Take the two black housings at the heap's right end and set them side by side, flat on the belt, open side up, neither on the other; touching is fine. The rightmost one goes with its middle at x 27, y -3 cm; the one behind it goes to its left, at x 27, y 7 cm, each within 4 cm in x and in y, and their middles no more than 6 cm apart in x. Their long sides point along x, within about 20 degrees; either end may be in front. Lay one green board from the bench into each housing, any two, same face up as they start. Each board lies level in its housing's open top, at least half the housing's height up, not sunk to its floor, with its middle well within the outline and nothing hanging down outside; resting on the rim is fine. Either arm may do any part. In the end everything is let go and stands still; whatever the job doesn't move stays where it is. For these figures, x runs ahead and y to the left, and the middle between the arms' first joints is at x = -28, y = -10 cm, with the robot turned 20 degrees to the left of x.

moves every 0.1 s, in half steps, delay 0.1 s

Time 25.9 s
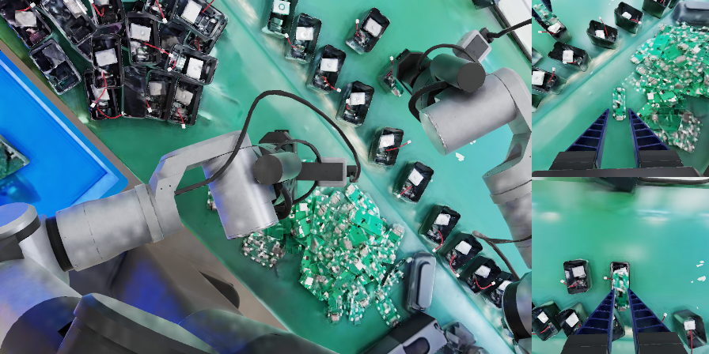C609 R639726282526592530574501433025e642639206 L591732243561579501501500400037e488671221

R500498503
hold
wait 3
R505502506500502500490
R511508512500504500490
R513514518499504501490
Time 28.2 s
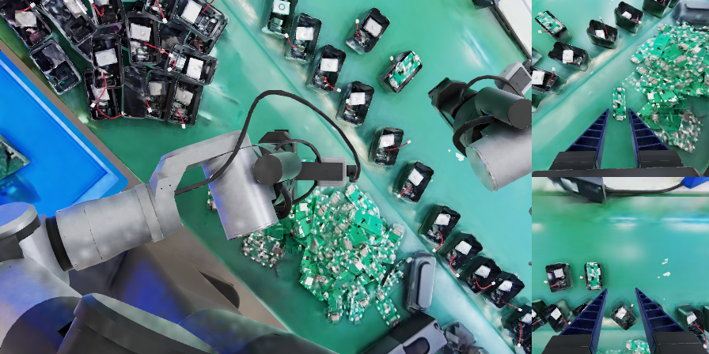C609 R652717268528592528571500429054e656634194 L591732243561579501501500400037e488671221

R513486464500500503505
R511492476
R502496490
R499500496
hold
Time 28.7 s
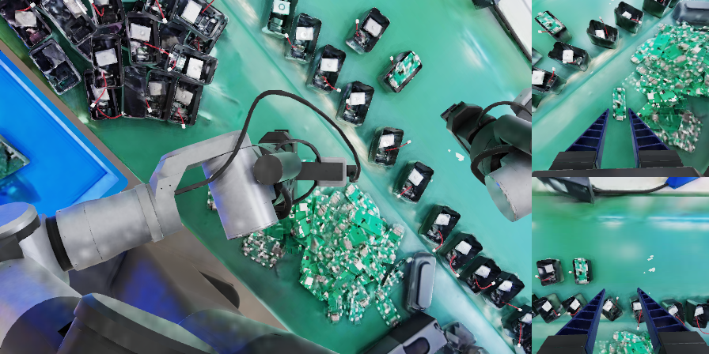C609 R656714261527592528571501429060e661633186 L591732243561579501501500400037e488671221

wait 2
L501508501
L504518502
L504524499
L506526497
L503522497
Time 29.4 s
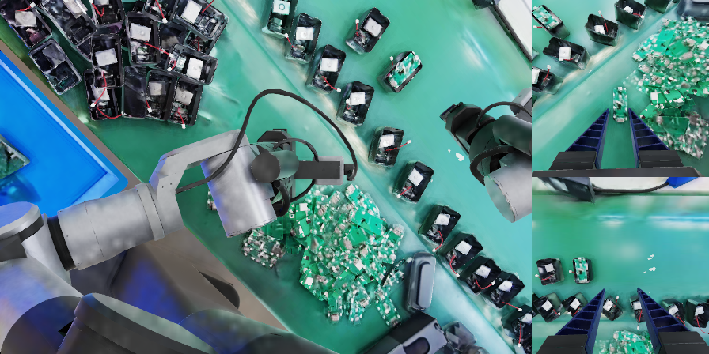C609 R655714261527592528571501429060e661633186 L592737243561579501501500400037e489671222

L501514499
L501506499499500499478e498498513
L503500497499500499478e497496514
L499500499500500500489
L500500497500500500491
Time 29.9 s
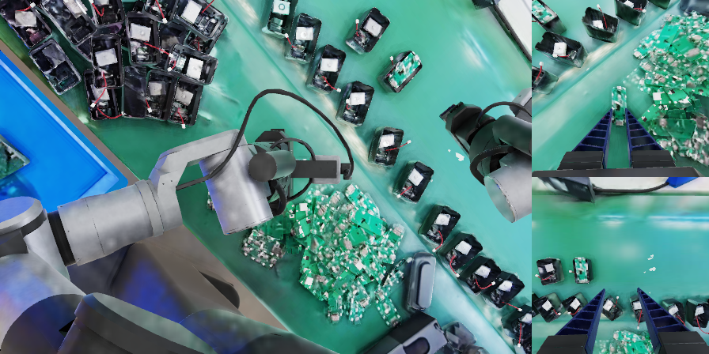C609 R655714261527592528571501429060e661633186 L592738243561579501501500400025e489671223

L499486499500500500491
L499472499500500500491
L501452501
L501438501
L504450502
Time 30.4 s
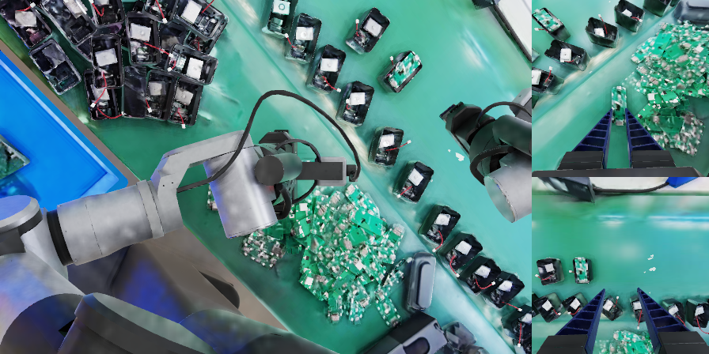C609 R655714261527592528571501429060e661633186 L591732243561579500501499400025e488671223

L504468502
L501486501
L500492503
hold
hold
